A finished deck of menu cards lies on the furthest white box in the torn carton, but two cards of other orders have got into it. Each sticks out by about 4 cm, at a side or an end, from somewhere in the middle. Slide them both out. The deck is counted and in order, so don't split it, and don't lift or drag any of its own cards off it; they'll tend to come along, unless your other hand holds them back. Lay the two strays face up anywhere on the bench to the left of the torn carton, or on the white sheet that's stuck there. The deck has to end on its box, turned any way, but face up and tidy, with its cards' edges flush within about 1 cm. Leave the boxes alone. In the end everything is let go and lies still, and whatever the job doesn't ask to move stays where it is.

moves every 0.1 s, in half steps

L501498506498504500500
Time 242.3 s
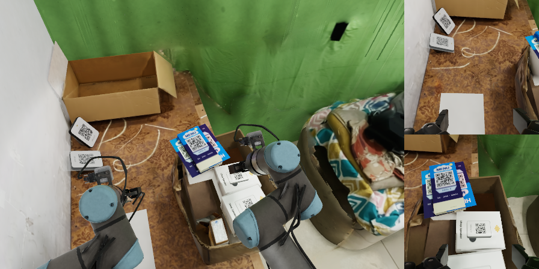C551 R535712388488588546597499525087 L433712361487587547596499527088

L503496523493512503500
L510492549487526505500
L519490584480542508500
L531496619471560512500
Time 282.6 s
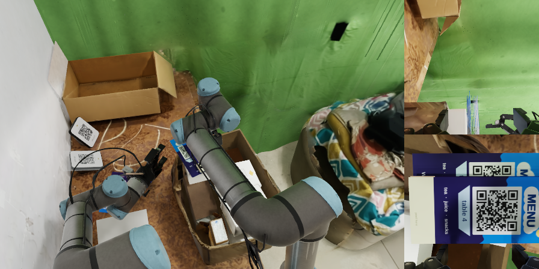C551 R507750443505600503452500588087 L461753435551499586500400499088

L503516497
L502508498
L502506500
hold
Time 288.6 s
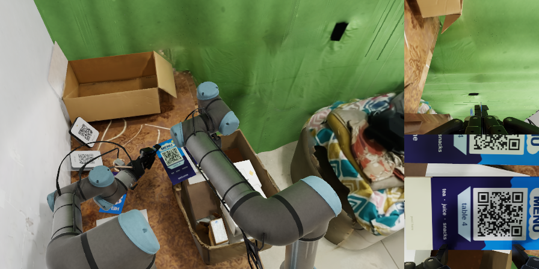C551 R507754443505600502452501588087 L453753441560500580500400500003

R500462500 L489448494
R500462500 L491446494
R500462500 L491446494
R500464500 L493450496
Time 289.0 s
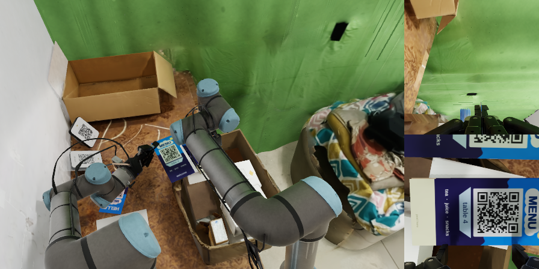C551 R507750443505600502452501588087 L452748440560500580500400500003

R500472500 L495456497
R500478502 L497460497
R500484502 L497464497
R500488502 L498468498
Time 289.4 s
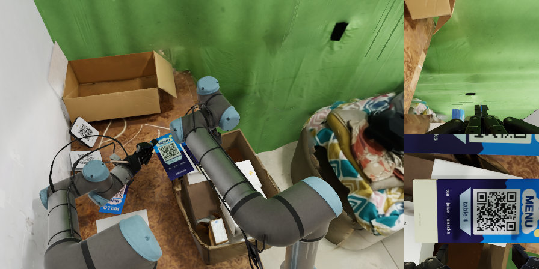C551 R507748443505600502452500588087 L451743440560500580500400500003

R500490500 L498470498
R500492500 L498474498
R500492500 L498476500
R500494500 L498478500
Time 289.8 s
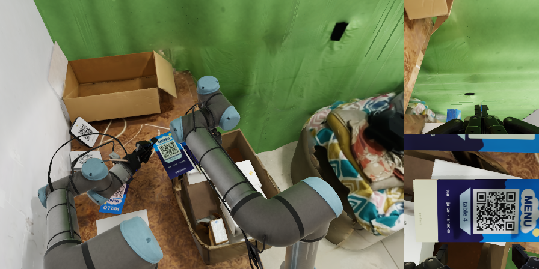C551 R507747443505600502452500588087 L451741440560500580500400500003

R500496500 L498480500
L498480498
L498482498
L498484498
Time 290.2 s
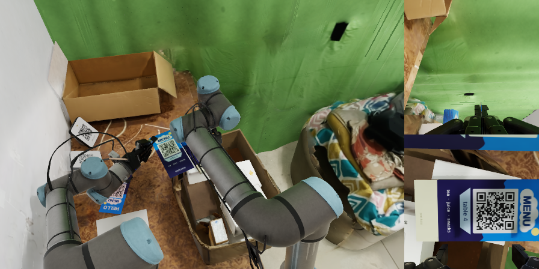C551 R507747443505600503452500588087 L451739440560500580500400500003

L498484498
L498486498
L498486498
L498486498
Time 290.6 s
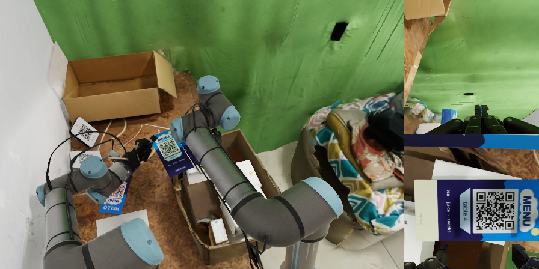C551 R507747443505600503452500588087 L451738440560500580500400500003

L498486500
L498486500
L498486500
L498486498
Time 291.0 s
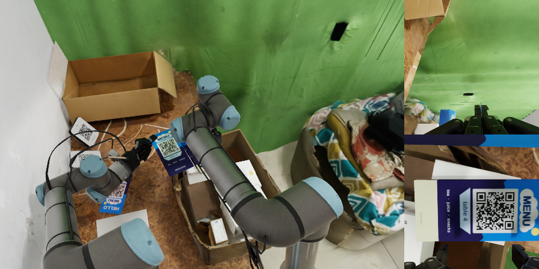C551 R507747443505600503452500588087 L451737440560500580500400500003

L498486498
L498486498
L498488498
L498490498
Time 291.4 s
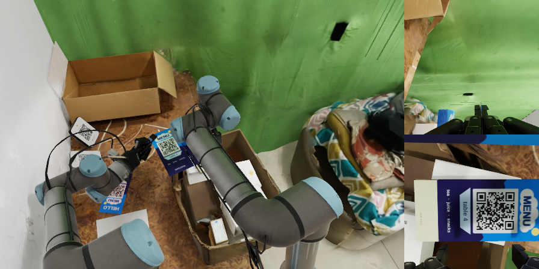C551 R507747443505600503452500588087 L451736440560500580500400500003

L498492498
L498494498
L498494500
L500496500
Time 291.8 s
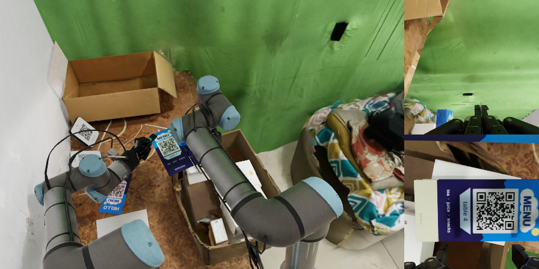C551 R507747443505600503452500588087 L451735440560500580500400500003

hold
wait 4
L496504499498496500497
L484510499498490500497
L466520497496480499497
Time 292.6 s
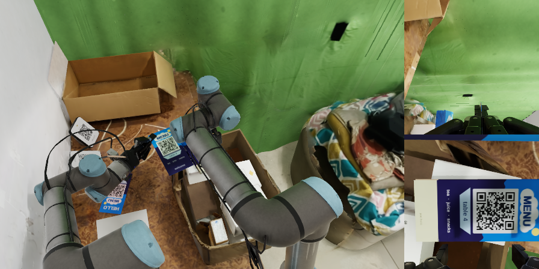C551 R507747443505600503452500588087 L450735440558500581500400500003

L442534492492468498497
L417548486490454498497
L391564474486442499497
L368582457482430498497
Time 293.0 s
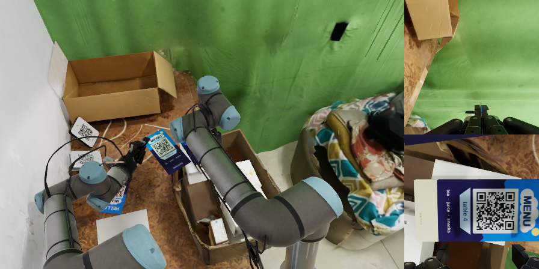C551 R507747443505600503452500588087 L442740439544503590499400504003

L349600434479420502497
L334616406475412503497
L325630376472406504497
L321640344468402505497
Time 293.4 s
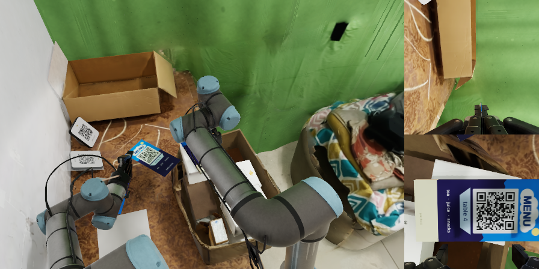C551 R507747443505600503452500588087 L422753430510512599497401513003

L363610368474426505497
L368614346472424506497
L375616321470424508497
L376626289465418509497
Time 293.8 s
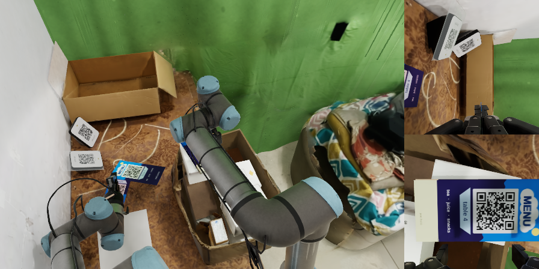C551 R507747443505600503452500588087 L405767411476524594493403523003

L405600326472436508497
L413600309470436508497
L425596299469436510497
L433596283467436509497
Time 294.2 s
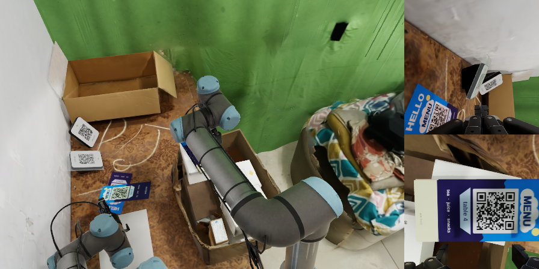C551 R507747443505600503452500588087 L394779388450533580489406532003

L442590278467438509497
L455578294469444510497
L469564323474454507497
L482546369480466506497
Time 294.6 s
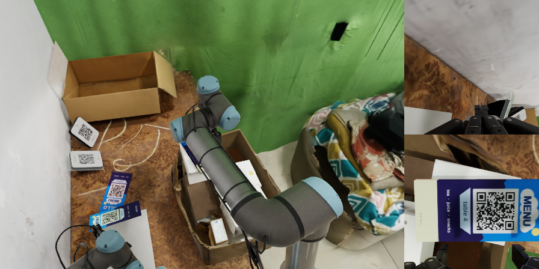C551 R507747443505600503452500588087 L387789364432540561484410540003

L490530414487478503497
L495518450491488502497
L498510473496494501497
L499506485
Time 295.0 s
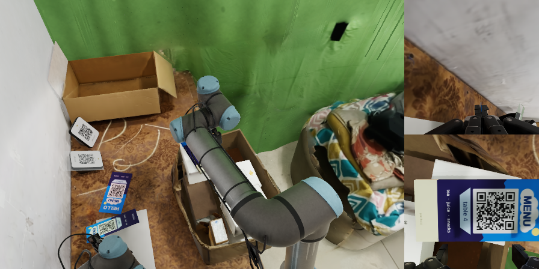C551 R507747443505600503452500588087 L386791356427542555482412543003

L500504492
L501502496
L500502498
hold
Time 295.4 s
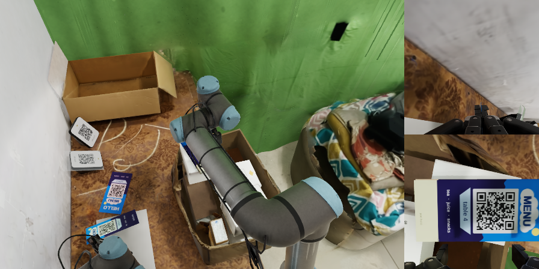C551 R507747443505600503452500588087 L386792355427542554482412543003

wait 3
L500512500
L500524500
L500526500
L500534500
L500538500
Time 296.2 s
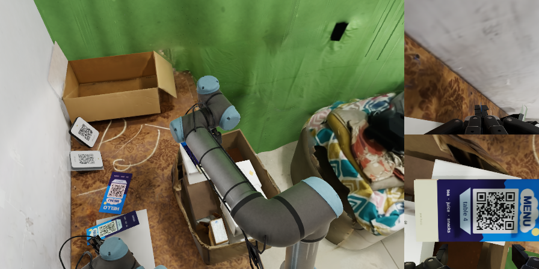C551 R507747443505600503452500588087 L386794355427541554482412543003

L500540500
L500542500
L500540500
L500536500
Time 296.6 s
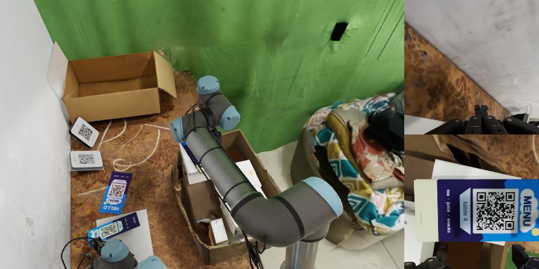C551 R507747443505600503452500588087 L386799355427541554482412543003

L500532500
L502528500
L502524500
L502522500
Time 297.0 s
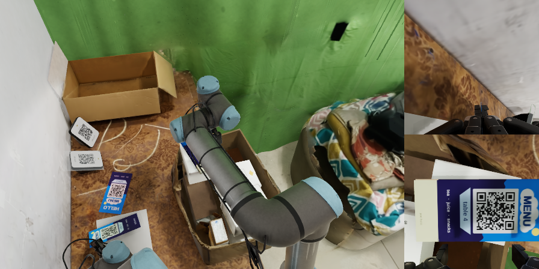C551 R507747443505600503452500588087 L386802356427542554482412543003

L502516500
L500510500
L500510498489500494521
L500510498478500489521
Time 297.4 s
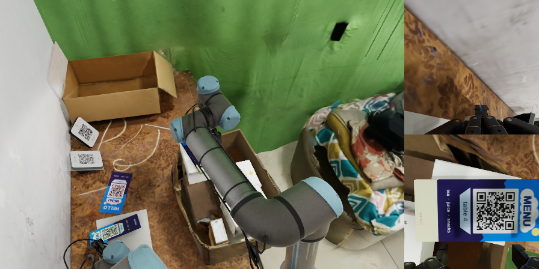C551 R507747443505600503452500588087 L386804355427543554481412544003

L501510496472500488521
L503508497472500488521
L504504493477500491510
L503504486485500495500
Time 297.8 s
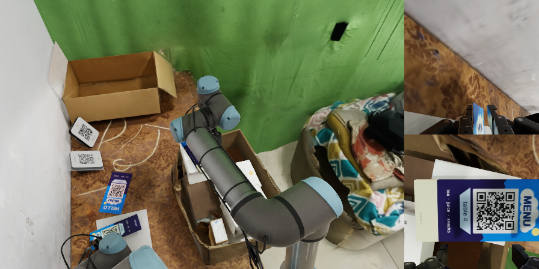C551 R507747443505600503452500588087 L387805355430552549477419553024

L505502477493500496500
L507498469
L504496470
L507496467
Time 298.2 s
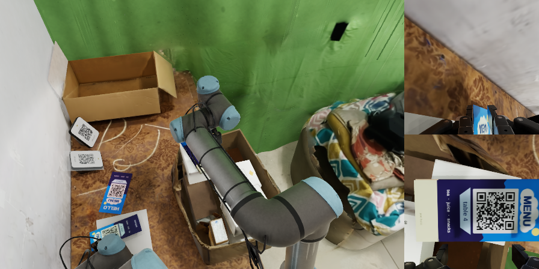C551 R507747443505600503452500588087 L387805352430553547476420555024

L508496463
L508496465
L509494461
L509492461
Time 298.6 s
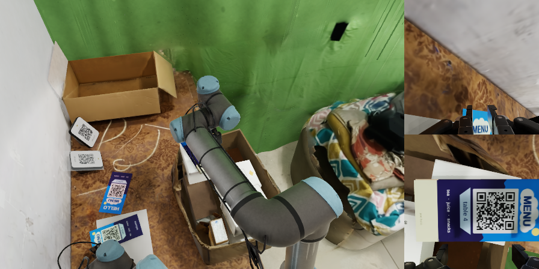C551 R507747443505600503452500588087 L388804347430554547476420555024

L508484463
L507474467
L506478475
L504470482
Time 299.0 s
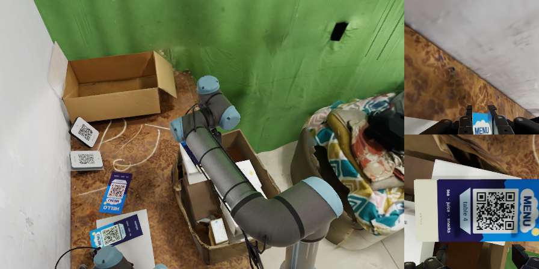C551 R507747443505600503452500588087 L389802343430553547476420555024

L503466486
L503460488
L502456490
L501462494
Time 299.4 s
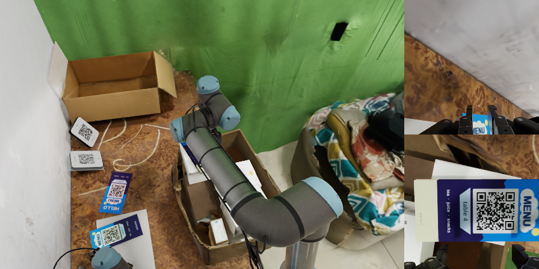C551 R507747443505600503452500588087 L389798342430554547476420555024

L501460494500500500540
L501460496500500500540
L501456496500500500540
L499452496500500500540
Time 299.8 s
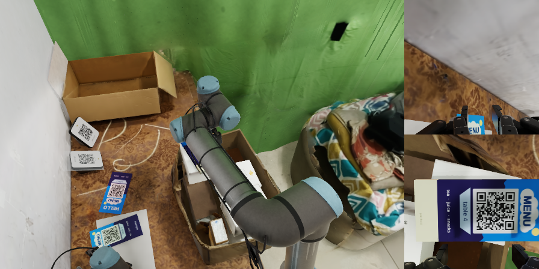C551 R507747443505600503452500588087 L390793341430554547476420555044

L499450496500500500540
L499460496500500500537
L500472498500500500524
L500482498500500500524
